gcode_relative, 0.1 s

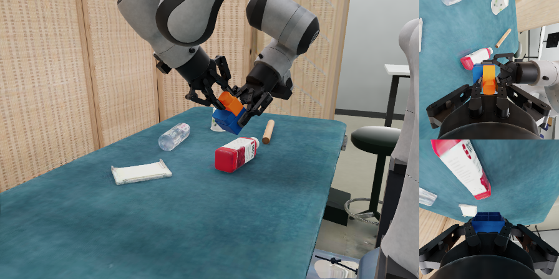R 444 53 152, 32 62 -71, -89 45 0, 61. L 456 91 210, -32 -63 -71, -32 -64 70, 30. Camera 88 838 372, 45 -84 -31, -88 -48 0

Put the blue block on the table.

T1 G91 G1 X-0.8 Y-1.5 Z-1.5 A0.0 B0.0 C0.0 S21.0
T2 G91 G1 X1.4 Y2.7 Z3.1 A0.0 B0.0 C0.0 S0.3
